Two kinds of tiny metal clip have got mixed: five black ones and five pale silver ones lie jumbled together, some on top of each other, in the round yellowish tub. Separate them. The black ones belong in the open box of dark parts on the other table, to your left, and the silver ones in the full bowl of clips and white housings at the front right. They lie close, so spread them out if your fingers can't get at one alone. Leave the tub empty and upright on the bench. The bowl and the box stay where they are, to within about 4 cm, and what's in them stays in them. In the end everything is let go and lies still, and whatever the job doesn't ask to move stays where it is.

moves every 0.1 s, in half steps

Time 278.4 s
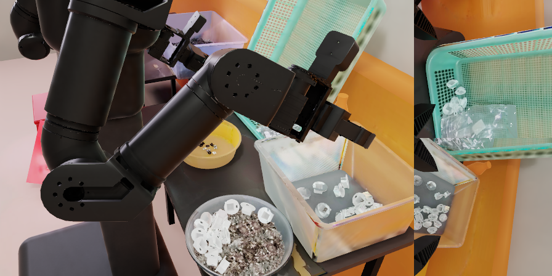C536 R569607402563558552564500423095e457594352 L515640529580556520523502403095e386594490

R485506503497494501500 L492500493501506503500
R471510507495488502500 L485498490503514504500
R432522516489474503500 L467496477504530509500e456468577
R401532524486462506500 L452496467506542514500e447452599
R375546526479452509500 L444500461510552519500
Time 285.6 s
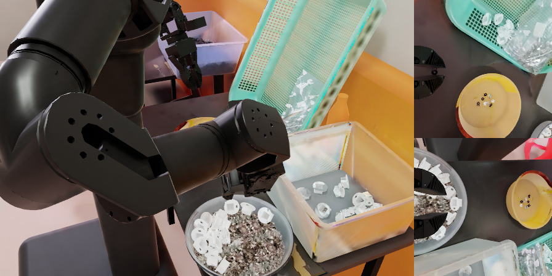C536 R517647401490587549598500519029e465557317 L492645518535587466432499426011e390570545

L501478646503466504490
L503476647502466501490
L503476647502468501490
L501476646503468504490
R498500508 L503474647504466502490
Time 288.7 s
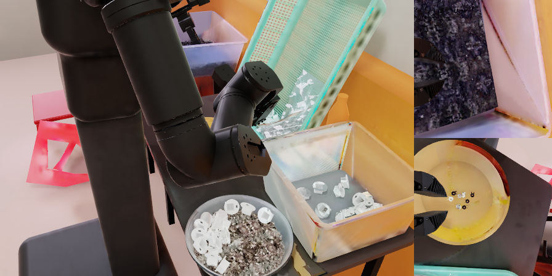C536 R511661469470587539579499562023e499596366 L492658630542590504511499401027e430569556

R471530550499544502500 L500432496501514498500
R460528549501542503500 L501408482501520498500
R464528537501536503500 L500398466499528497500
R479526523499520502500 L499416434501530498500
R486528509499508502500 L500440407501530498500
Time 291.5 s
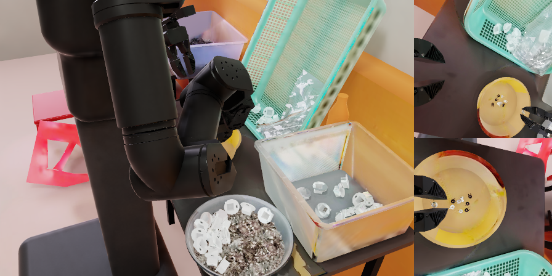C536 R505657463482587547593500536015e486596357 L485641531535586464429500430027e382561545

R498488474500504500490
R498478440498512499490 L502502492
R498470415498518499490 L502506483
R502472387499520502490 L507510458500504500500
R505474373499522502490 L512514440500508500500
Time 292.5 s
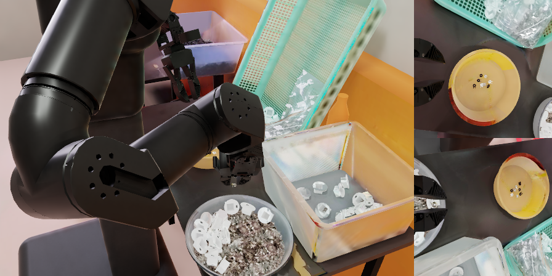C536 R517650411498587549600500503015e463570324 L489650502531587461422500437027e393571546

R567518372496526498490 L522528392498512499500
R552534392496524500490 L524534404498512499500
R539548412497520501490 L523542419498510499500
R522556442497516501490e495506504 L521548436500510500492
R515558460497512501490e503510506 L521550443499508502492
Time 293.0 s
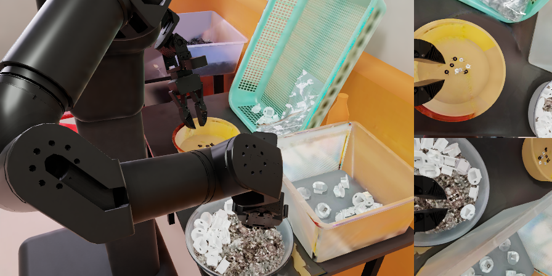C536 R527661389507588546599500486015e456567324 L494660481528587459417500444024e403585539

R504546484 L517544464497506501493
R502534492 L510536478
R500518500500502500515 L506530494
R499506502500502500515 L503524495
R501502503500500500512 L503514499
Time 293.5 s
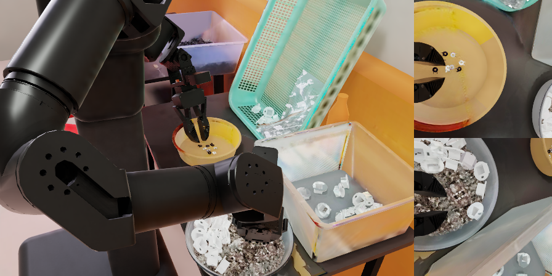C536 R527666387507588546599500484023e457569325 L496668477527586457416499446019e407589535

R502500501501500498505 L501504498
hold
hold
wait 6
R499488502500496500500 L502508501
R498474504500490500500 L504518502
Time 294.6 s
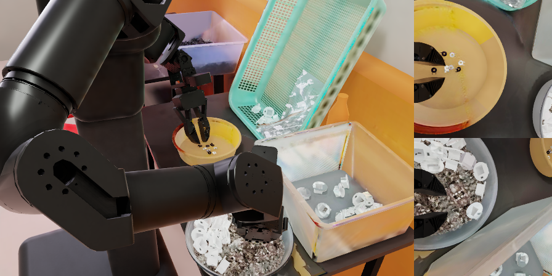C536 R528665388507588547599500486028e457568324 L496670477527586457416500446019e407589535

R490440515502476501500 L502518501
R480416524504466500500 L499514502
R465426545505464498500 L500506500
R445450559503464499500
R449474552502472501500 L498500499500500500481
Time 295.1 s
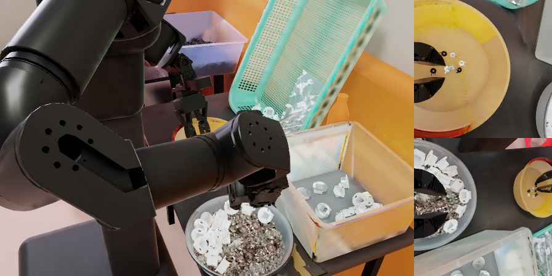C536 R521650396495587549599499512028e461560319 L497672477527586457416500446019e407590534

R463488535502484501500 L499500502502500501481
R483496516501492503500 L497500501502500501488
R492498507 L498500499500500500489
L498484499500500500489
L497470501
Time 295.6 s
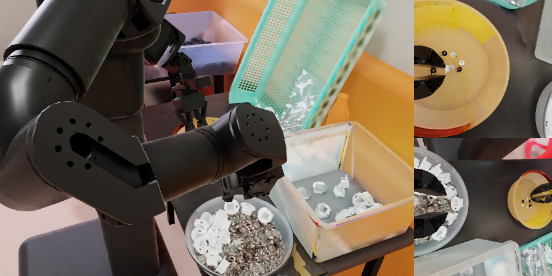C536 R516649400490587549598500519028e462560319 L496670477527587458416500446012e407589535

L503444520
L502428538
L507440542
L504460534
L499484518
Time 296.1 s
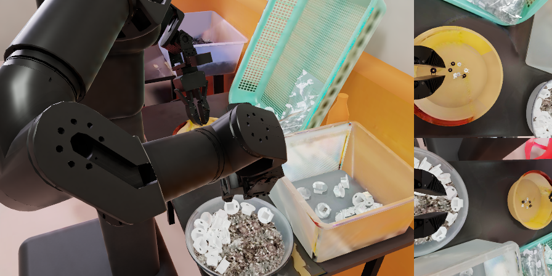C536 R516649400490587549598500519028e463560319 L497657484527586458416500446012e406584540

L500496509
hold
hold
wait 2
L497492514500496500490
L493484526500494500490
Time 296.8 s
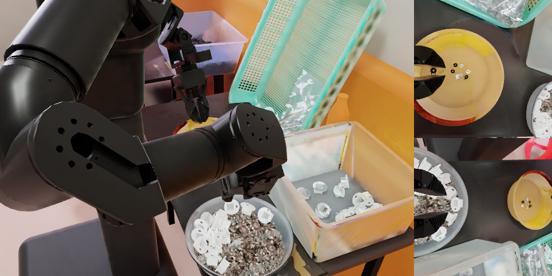C536 R516649400490587549598500519028e463560319 L496656486527586458416500445012e404582541

L487470561502486501490
L483458591502478501490
L486456622504472502490
L489460635504468502490
L496466646504468502490
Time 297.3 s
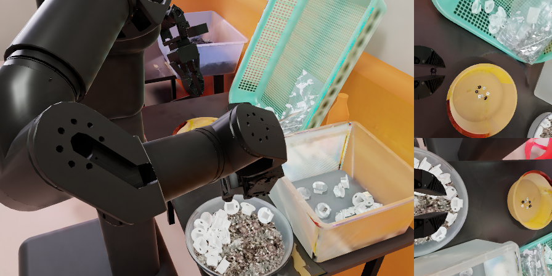C536 R516649400490587549598500519028e463560319 L493646513534587465430499428012e393572546

L496472646502468501490
R498500508500496500500 L499476649504466502490
R494500515500494500500 L498478647503468504490
R488498535501484498500 L498476647501468503490
R483498552501476498500 L500474648502466501490
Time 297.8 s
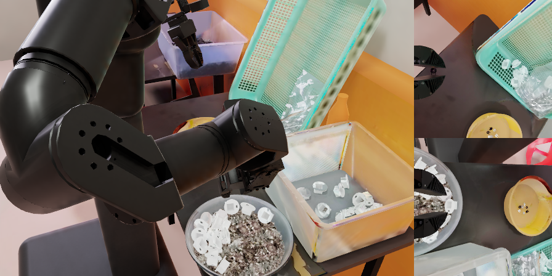C536 R514649405486587548596500527028e468562320 L492640549540588477453498412012e389567546

R475496575500466500500 L498474647504466502490
R469494590500458500500 L503472647504468502490
R473494601501454498500 L502472649502468501490
R478498604501452498500 L502474649502468501490
R489504610503452499500 L499484649502468501490
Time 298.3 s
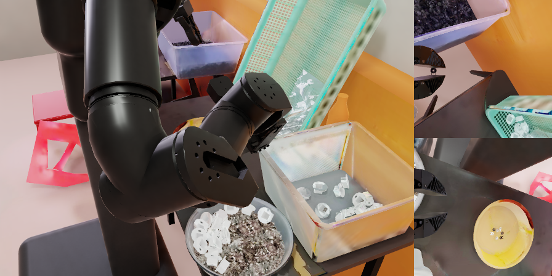C536 R508648425470587539581501559028e487572327 L492634583543589489477499403012e394566550

R495506611503454499500 L495492648502468501490
R505512609503454499500 L491506643501468503490
R507516609503454499500 L488512644501468503490
R509522598501456498500 L489528635501468503490
R505524587500458500500 L487540625501468503490
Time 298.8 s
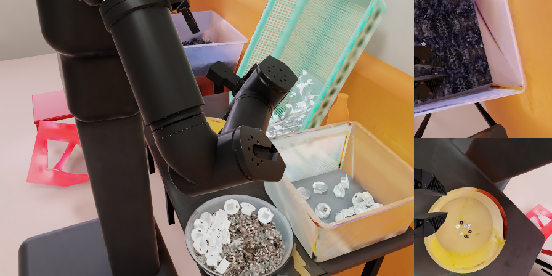C536 R507652454455586523546500589028e503591359 L488638623542591504508500400012e410564557

R499534577500462500500 L493570580500482500490
R493542571501466498500e547502598 L499592545
R486548556498468499492e539496587 L497592514
R486548547498470499492 L499574506
R488542530500482500494 L502550505
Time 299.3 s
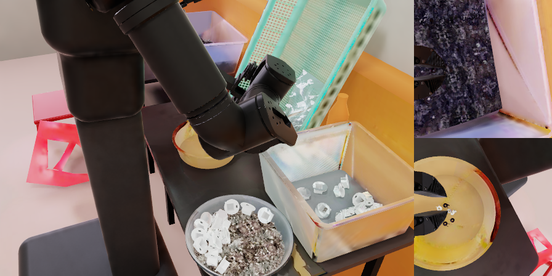C536 R504662469451586509518500598022e512592381 L487658632542591506513500401012e426570557

R494536515500492500500 L502536501
R499530506 L501514503500498500517
R499522506e510494515 L502504501500498500517
R501512503e511494506 L502500501500500500514
R501504498 L503500499500500500506
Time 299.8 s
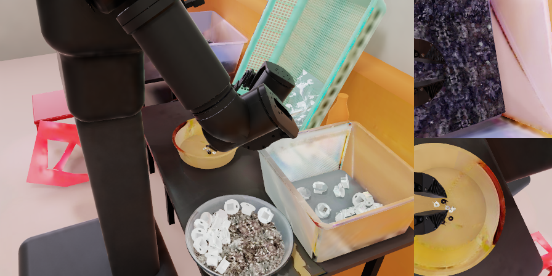C536 R503668470450586508516500599021e514591386 L487661632542591506514500401027e430570556

hold
hold
hold
hold
R499512502 L499486497500504500500
R499522502 L499470497500508500500
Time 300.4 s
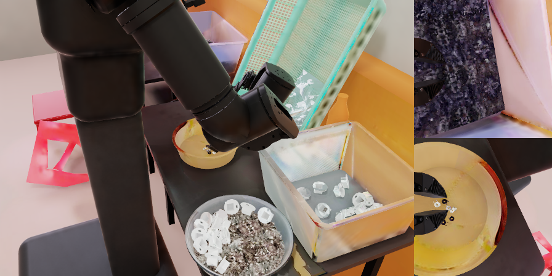C536 R503669470451587508516500599021e514592386 L488659631542591505512500401027e428569556

R499520502 L500428496501516498500
R499514502 L501398489499522497500
R501506503 L505390457501530498500
L510398422500534496500
R501498503500498500480 L511436383499536497500
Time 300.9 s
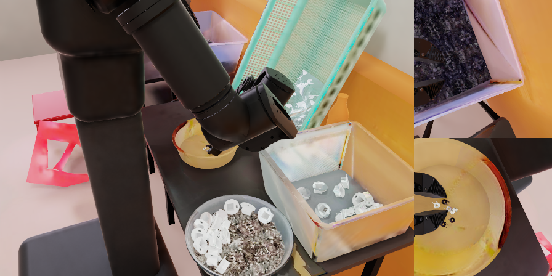C536 R503672470450586508516500599018e513592387 L490635620545589494489499401027e410561559

R500498504500498500480 L510466364500534500500
R499498502500500500487 L505490352500534500500
R500500500500500500487 L503494356501532498500
R500488500500500500487e509494491 L495504354498530499500
R501474498500502500490e510492485 L490512354498532499500
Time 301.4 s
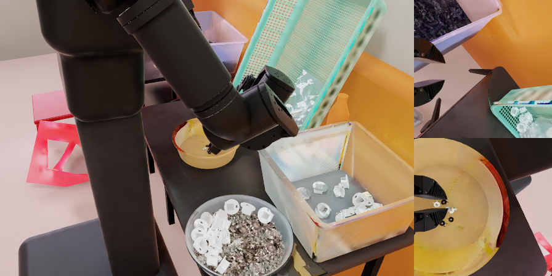C536 R503670470450586508516500599015e513591386 L491633583543588481461499408027e393559554

R504464500501520498490 L483518355499532497500
R502462501500538500490 L480522355497530496500
R507462495502552501490 L480524355497530496500
R514460491503560499490 L482524356499532497500
R518464487502558501490 L482522365498530499500
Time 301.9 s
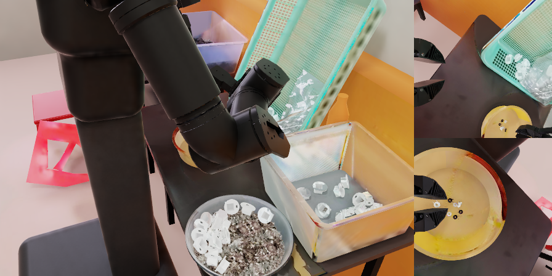C536 R507662469458587524551501586015e509593372 L487638551539587471440500420027e384561546

R516464488502552501490 L482520377498526499500
R515476490500536500490 L487514415498518499500
R505484496502520501490 L490510442498512499500
R504494497502510501490 L496504478
L499500490
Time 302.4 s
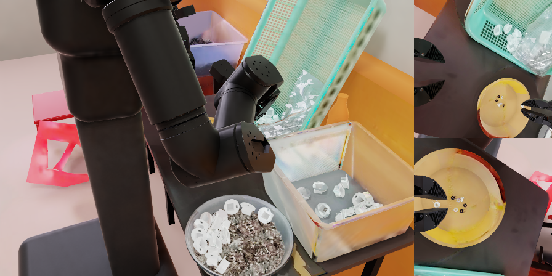C536 R509657467465587536573500569015e502594364 L485641532536587465429500429027e382561545

hold
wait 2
R498494487500504500490 L503502490
R494488474500508500490 L505504482
R489478440498518499490 L512506461
R486470413498528499490 L518510446500502500500
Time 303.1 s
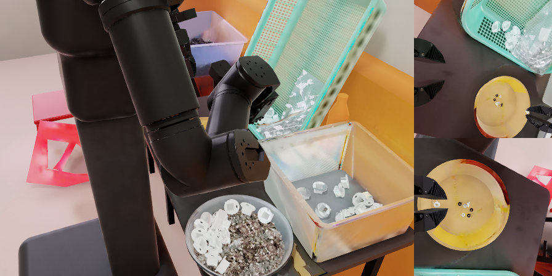C536 R509655461469587538578501563015e499593358 L485642528536587465430500429027e383561546

R484470387500534500490 L522514421498506499500
R485474372500536500490 L525516407
R502486362498538499490 L529518395498506499500
R512492363497538501490 L533518393498506499500
R533502363497538501490 L533516393498506499500
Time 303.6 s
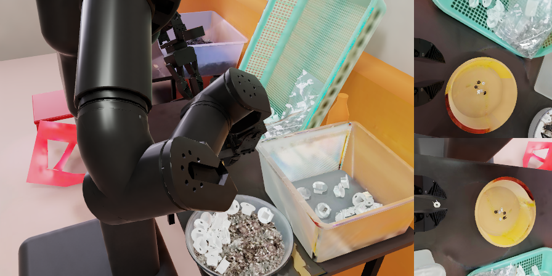C536 R508650429483587546594500533015e482575328 L491648506534587464427500431027e393571546

R545508365496540498490 L534516391498506499500
R555516364494542499490 L535520394498506499500
R554518366496542500490 L534522395498506499500
R547532387498538499490 L530530411
R537546406497532501490 L526534423498504499500
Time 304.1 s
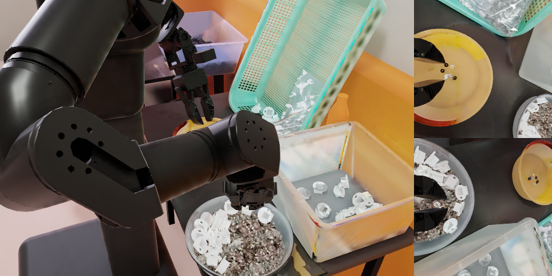C536 R521654398501588548600500498015e462561319 L499654480533587462425500434027e407588536

R523556437497524501490 L523542437500504500489
R513558459498520499490 L522546446500504500489
R502546483500510500490 L516540466500502500492
R500534496e509512505 L509536482
R502516501500500500515 L506528494
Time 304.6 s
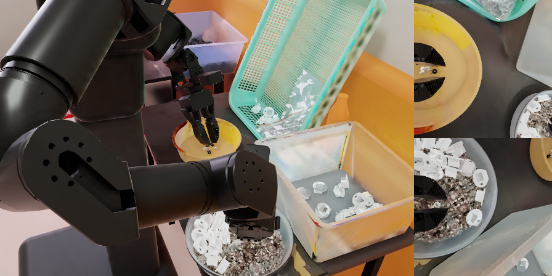C536 R524666388508588546599500485015e458565322 L503664469532586461423500436018e414595529

R500506500500500500515 L501524498
R501500503500500500512 L502512501
R501500503502500501505 L498506499
hold
hold
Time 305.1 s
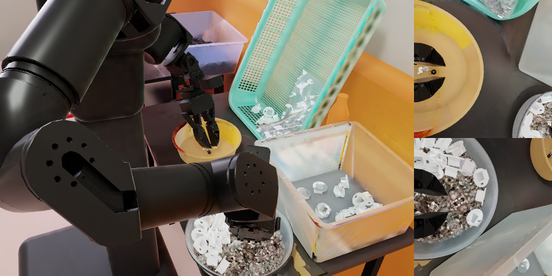C536 R524666388507588546599500484028e459564322 L504667469532586461423500436018e414595528

hold
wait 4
R499488502500496500500 L500508500
R499476502500492500500 L498518499
R493446510501478498500 L498518499
R486422517503468499500 L498514499
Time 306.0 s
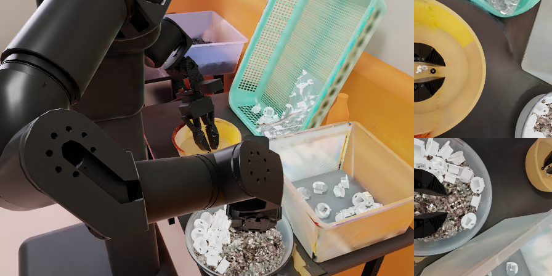C536 R523659390502588548600501496028e461561320 L504670468532586461423500436018e414596527

R475428539503464499500 L500506500
R463444555503462499500
R467468548504472500500 L500500500500500500482
R476486532503484499500 L500500500500500500482
R488498514500494500500 L500500500500500500489
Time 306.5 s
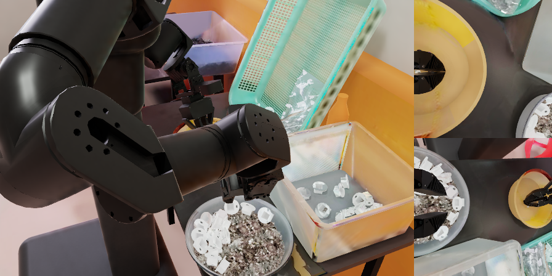C536 R516649400491587549598500519028e466556317 L504670468532586461423500436000e414596527

R497498505
L500488500
L500474500
L492456519
L486444538
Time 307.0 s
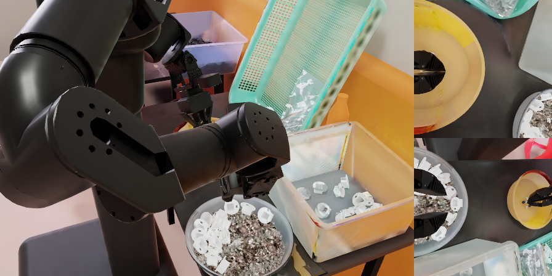C536 R516649400490587549598500519028e467556317 L502664470532587461423499436000e412594530

L476450566
L465462577
L472478564
L481486540
L491492516
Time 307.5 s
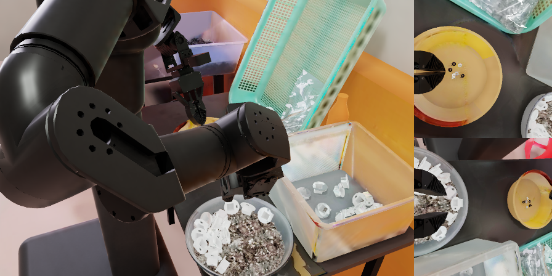C536 R516649400491587549598500519028e467556317 L496657483532586461423500436000e404585539

L498496508
hold
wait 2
L502498501500500500524
L502498501500500500524
L500498500500500500520
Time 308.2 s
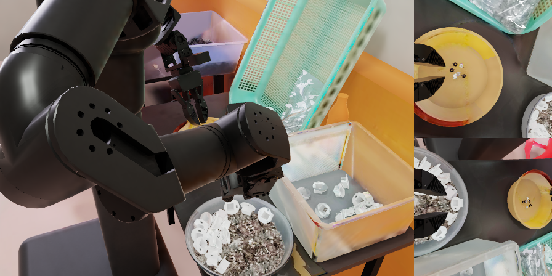C536 R516649400491587549598500519028e467556317 L496657484532586461423500436019e403585539

L502498501500500500508
hold
hold
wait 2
L506508489500500500493
L512516477500500500493
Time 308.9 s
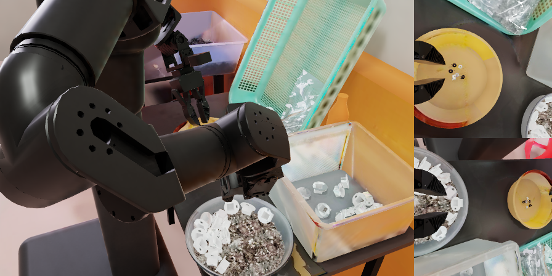C536 R516649400491587549598500519028e467556317 L497658483532587462424500436021e405586538

L527532446500500500495
L539544428
L534542429
L527538446
L513534471
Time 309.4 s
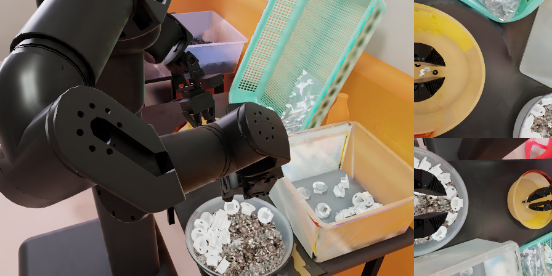C536 R516649400491587549598500519028e467556317 L504667469532586462424500435018e414595528

L503530486
L498524499
L497516496
L496508495
L497504494
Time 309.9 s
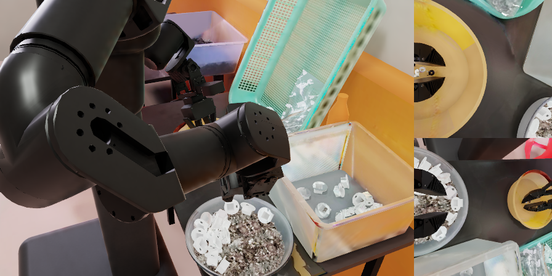C536 R516649400491587549598500519028e467556317 L505671469532587462424500435018e415596527

L497502494500502500482
L497502494500502500482
L497500496500502500489
L499500497500500500493
L501500498500500500493
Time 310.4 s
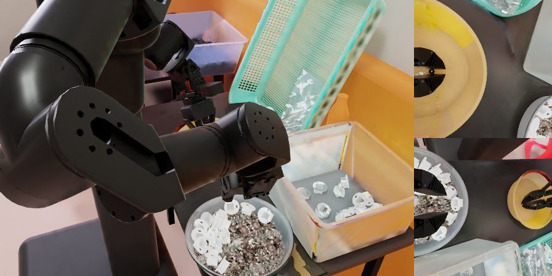C536 R516649400491587549598500519028e467556317 L505671469532587462423500436007e415596527

L501500498500500500493
hold
hold
L500486500
L500474500
L492454519
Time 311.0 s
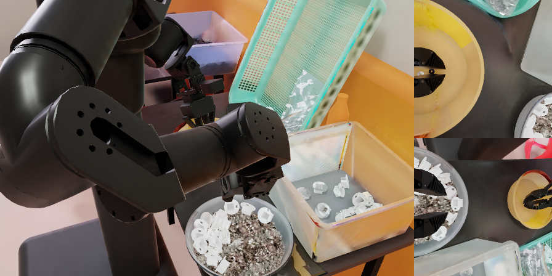C536 R516649400491587549598500519028e467556317 L504668469532587462423500436008e414595528

L482442538
L470448564
L460458574
L469474563
L480484537
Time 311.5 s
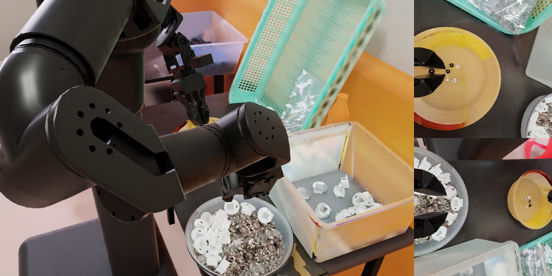C536 R516649400491587549598500519028e467556317 L497658483532587462423500436008e405586538

L490492515
L494498506
hold
hold
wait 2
L498492512498498499493
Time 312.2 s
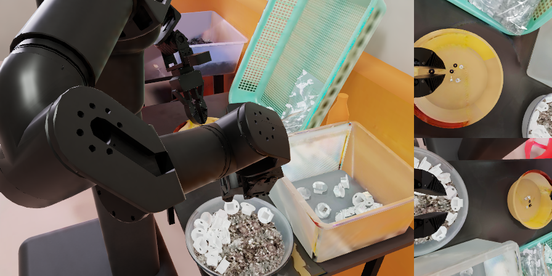C536 R516649400491587549598500519028e467556317 L496657485532587462423500436008e403584539

L493484526500494500493
L487470561502486501493
L481458585501480503493
L486458619504474502493
L490462633502472501493
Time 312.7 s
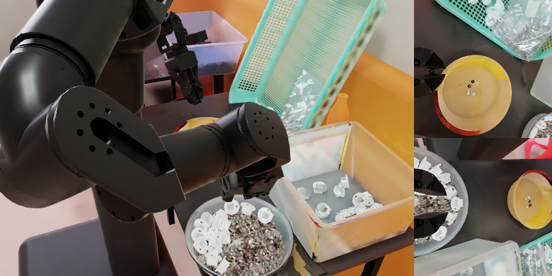C536 R516649400491587549598500519028e467556317 L493648504537587467434499425008e394576542

L496468643502472501493
L498476647503470504493
R497500510500498500500 L500478648503470504493
R492500519500494500500 L499476645504470502493
R486496543500488500500 L499476645504470502493
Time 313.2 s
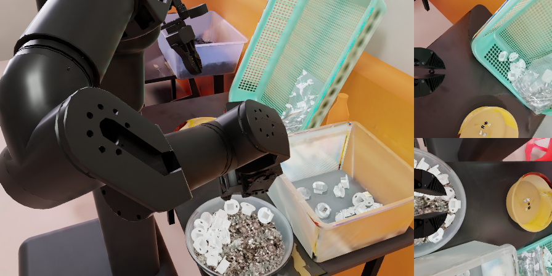C536 R515649401489587549598500521028e468556317 L493642537541588477453499412008e388570543

R481496560500484500500 L499476645501472503493
R474492586503476499500 L503474647501472503493
R468494601503470499500 L503472650504470502493
R467494612503468499500 L503472647504470502493
R468496614503468499500 L504474645502470501493
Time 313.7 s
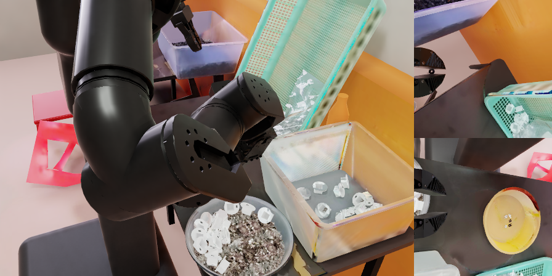C536 R508648424478587544590501544028e485568325 L492635576543589489479498402008e393567549

R470500618503468499500 L505480646502470501493
R476504616503470499500 L506488644502470501493
R479508616503470499500 L508502641501472503493
R479512614502470501500 L510512642501472503493
R480518609502468501500 L511530631502472501493
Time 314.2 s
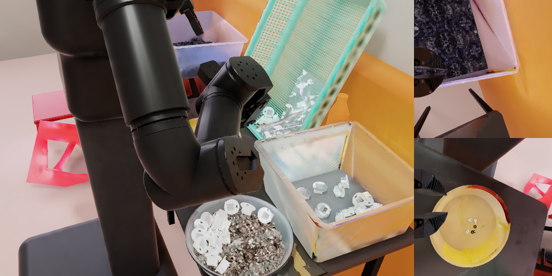C536 R501651453466587537575501567028e496589349 L493636613543590502505500400008e408565556

R482522606501468498500 L511546619502474501493
R480532592501472498500 L507574576499484502493
R478538579500474500500 L503592540
R480548562498476499491 L500590513
R482550554501478498491 L497574505
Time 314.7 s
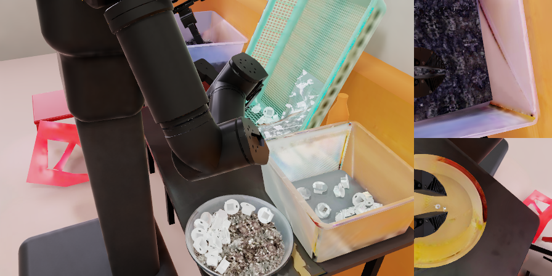C536 R496659472459586529558500581026e502596371 L494654627542591506514500401008e425570556

R488546535500486500493 L500548504
R494538520498492499500 L499534502
R497530510 L501516503500500500521
R497524505 L500506500500500500521
R500512504 L503500499500500500517
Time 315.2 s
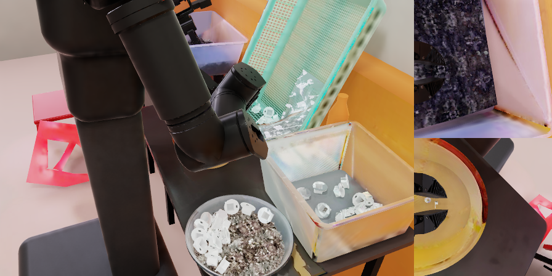C536 R494669477457587526552500585020e502597378 L494661628542591506514500401023e430572555

R498502504 L503500499500500500507
R498498504
hold
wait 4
R502504505 L498486499500504500500
R502510505 L499470497500508500500
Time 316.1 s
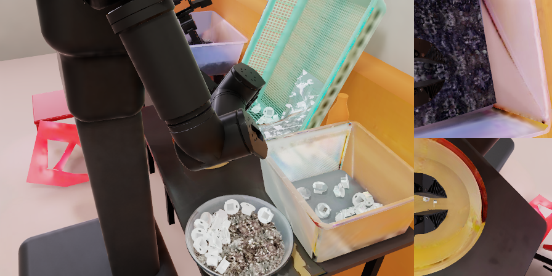C536 R494669478458587526552500586020e502597379 L494659627542591505512500401027e428570556

R501512503 L498434495501514498500
R500510500 L499406488499520497500
R500506500 L497392460499530497500
L496394427499536497500
R500500500500502500481 L490430392501536498500
